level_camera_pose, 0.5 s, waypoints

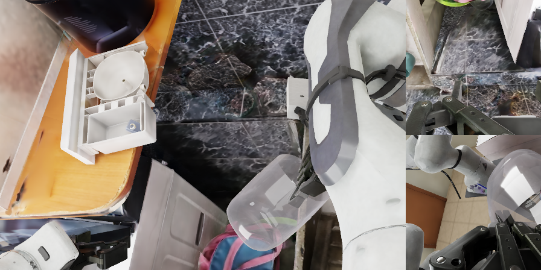R -90 636 201, -64 55 -53, -6 65 76, 5. L -448 629 161, 8 89 45, -98 -2 19, 88. Camera 1218, -33 83 46, 93 37 0
R478659300436555447494565576005 L388657290508589545402498519088

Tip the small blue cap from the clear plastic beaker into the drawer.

R485678302454573449500557582000
